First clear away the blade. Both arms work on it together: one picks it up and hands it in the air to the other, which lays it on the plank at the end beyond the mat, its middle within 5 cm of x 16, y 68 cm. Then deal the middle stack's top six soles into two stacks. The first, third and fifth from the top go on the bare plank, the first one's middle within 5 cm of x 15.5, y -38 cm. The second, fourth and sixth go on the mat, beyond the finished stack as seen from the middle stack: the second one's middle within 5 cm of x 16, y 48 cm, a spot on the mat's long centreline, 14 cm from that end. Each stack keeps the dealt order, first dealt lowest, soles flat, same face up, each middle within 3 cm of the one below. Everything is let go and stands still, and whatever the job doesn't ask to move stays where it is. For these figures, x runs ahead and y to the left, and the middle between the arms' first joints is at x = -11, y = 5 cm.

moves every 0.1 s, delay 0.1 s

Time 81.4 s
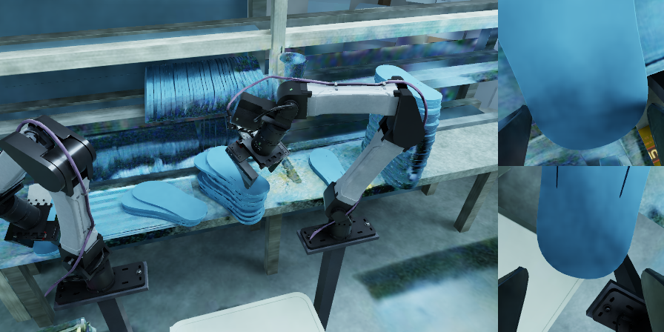C538 R505654436469589532571500570085 L367691413509589544599494492086

R506513491494512495500 L496487498503500502500
R506512490494511495500 L497480495
R506510492495510496500 L497468495509500501500
R505509493496508496500 L497458498514500501500
R505507494497506497500 L498462500514501501500
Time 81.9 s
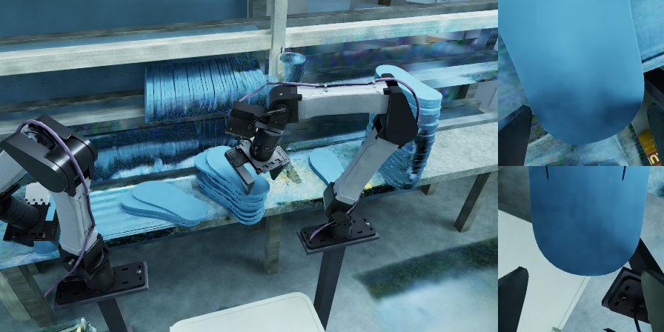C538 R505657434476592531579500562085 L367688412509587548600494493086

R503512497497503498500 L503473503510502501500
R502517499498502498500 L506483503506503500500
R501516500 L504487501503502500500
R494509504 L501487500
R487504507 L500488500
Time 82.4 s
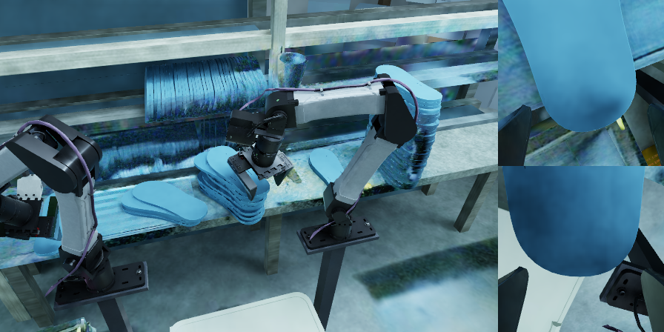C538 R508661433481594530580497559085 L367683413510583555599494491086

R486503509499501503500 L499488500
R486501508500499503500 L499489500
R485500508500499504500 L499493499
R485499508500498504500 L500497499
R484498508500498504500
